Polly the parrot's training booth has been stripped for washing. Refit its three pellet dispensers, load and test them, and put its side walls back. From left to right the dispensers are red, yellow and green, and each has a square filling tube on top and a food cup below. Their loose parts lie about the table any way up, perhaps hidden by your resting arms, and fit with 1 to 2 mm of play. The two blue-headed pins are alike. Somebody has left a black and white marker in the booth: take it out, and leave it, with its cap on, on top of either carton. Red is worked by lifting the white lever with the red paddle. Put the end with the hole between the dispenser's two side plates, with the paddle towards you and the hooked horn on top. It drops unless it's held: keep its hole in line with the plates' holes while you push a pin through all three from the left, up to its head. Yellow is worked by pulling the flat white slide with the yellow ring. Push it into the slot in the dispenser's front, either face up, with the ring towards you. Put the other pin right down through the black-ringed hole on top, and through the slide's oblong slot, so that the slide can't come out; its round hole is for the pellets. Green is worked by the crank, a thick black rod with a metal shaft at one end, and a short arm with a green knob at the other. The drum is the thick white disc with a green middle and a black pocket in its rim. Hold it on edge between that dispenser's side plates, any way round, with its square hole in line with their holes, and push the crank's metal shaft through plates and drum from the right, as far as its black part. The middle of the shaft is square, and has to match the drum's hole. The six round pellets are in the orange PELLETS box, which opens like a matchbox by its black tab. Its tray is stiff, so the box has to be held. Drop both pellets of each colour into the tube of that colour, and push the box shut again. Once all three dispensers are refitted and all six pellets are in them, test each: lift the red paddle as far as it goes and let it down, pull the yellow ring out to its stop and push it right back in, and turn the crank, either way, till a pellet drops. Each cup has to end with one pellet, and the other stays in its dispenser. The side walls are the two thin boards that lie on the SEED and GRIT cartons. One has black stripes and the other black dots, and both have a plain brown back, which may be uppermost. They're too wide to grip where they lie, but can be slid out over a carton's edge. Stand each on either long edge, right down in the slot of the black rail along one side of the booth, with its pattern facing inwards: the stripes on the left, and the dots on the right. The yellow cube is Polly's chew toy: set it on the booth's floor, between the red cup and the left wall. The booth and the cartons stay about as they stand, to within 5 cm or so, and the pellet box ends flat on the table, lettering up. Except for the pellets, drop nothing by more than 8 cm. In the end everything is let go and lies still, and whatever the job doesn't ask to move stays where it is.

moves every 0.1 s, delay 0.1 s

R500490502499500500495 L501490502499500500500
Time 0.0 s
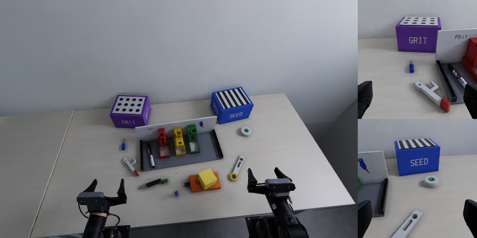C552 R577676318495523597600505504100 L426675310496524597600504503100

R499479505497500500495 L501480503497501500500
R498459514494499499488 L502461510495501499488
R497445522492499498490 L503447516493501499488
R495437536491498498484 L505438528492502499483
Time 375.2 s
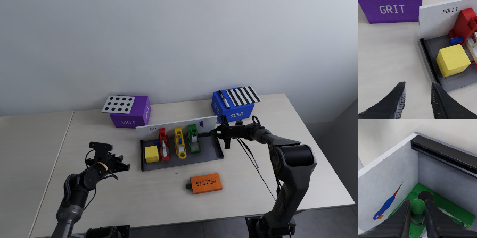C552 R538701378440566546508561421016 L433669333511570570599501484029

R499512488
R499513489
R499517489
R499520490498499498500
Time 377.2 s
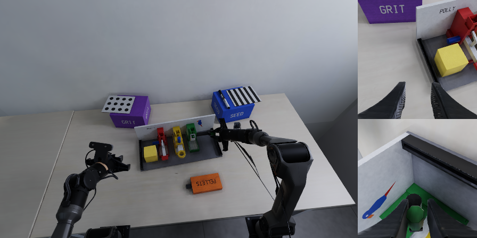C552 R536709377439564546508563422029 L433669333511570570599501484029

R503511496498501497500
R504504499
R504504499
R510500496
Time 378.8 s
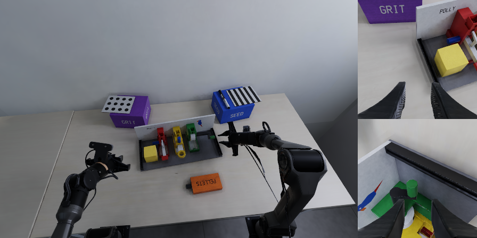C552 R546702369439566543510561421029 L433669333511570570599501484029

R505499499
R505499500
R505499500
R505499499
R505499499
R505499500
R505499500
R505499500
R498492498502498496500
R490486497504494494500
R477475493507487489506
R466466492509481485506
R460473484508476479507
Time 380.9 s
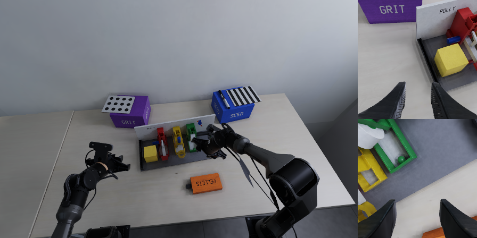C552 R520697347478594526590530468049 L433669333511570570599501484029

R461467506531481482505
R456474503531480485500
R453484498529479486500
R459501493522481487500
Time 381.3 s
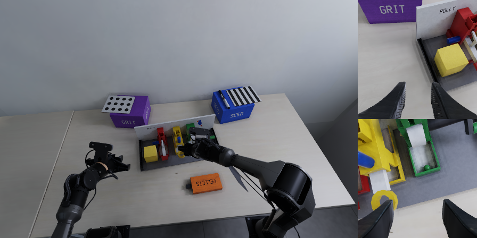C552 R509690347487585552599516498054 L433669333511570570599501484029

R465514490516483487500
R476517490510488491500
R484515492506491494500
R490509495503494497500
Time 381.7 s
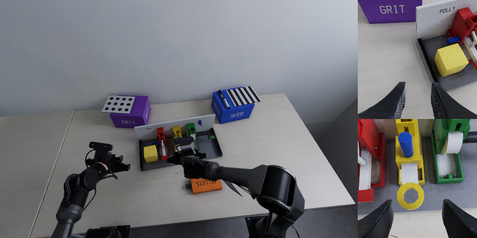C552 R500694344488577562599504514054 L433669333511570570599501484029

R493505497502496499500
R495503498
R495503497
R496503497
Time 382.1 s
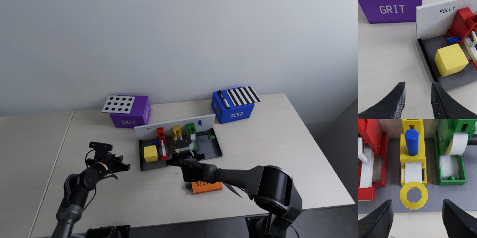C552 R500694344488576564599502515054 L433669333511570570599501484029

R496504497
R496504497
R496504497
R496503497
R496504497
R496503497
R496502498
R496502498
R496502498
R496502498
R496502498
R496502498
R497502498
R498501499
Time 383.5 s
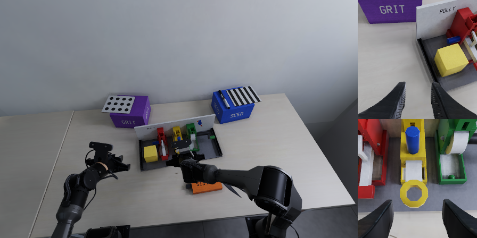C552 R499695344488576563599502517054 L433669333511570570599501484029

hold
hold
hold
R498508505
R497513509
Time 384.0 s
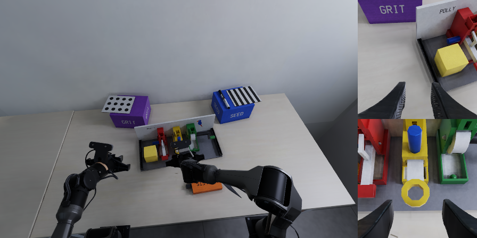C552 R499695344487576563598502517054 L433669333511570570599501484029

R496514510
R498512512
R499508512
R499505512
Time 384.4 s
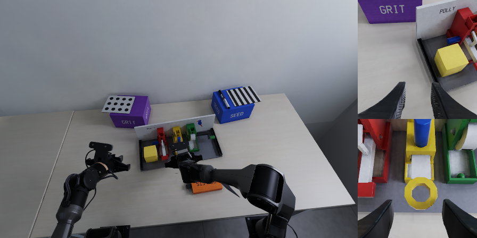C552 R498701345487577562598501519054 L433669333511570570599501484029

R498503511
R497502511
R497502511
R498500510
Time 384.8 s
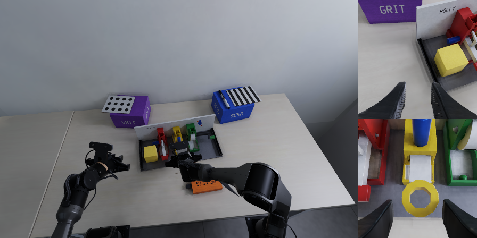C552 R497704347487577562598501519054 L433669333511570570599501484029

R499499509
R498499509
R498498508
R499497507
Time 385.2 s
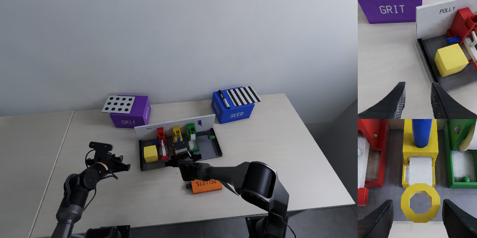C552 R497705348487577562598501519054 L433669333511570570599501484029

R499495506
R499495505
R499495505
R499495505
R499495505
R499495505
R500496505
R500497503
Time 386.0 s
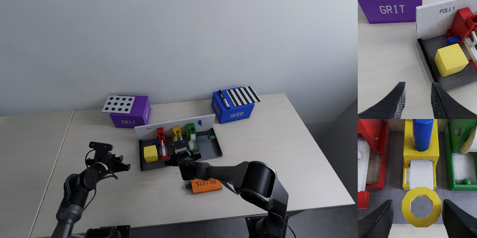C552 R497704349487577563598502518054 L433669333511570570599501484029

R500499502
hold
hold
R500499500500500501460
R500499500500500501460
